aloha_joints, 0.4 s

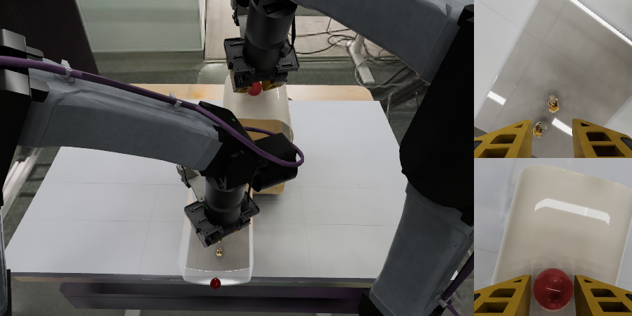R joints 31 99 99 -67 8 17, 353 -86 230, 41 8 -91, 21 -98 1, 27. L joints -63 112 77 -56 -9 -96, 180 -28 41, 13 10 -99, 55 -84 -1, 25. Camera -127 -63 559, 68 1 -73, 2 -100 0
[-1.100, 1.961, 1.341, -0.981, -0.155, -1.683, 0.27, 0.540, 1.722, 1.728, -1.171, 0.138, 0.292, 0.29]

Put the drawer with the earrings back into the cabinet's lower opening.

[-1.461, 1.592, 1.077, -0.887, -0.455, -1.756, 0.48, 0.545, 1.724, 1.722, -1.169, 0.141, 0.302, 0.00]
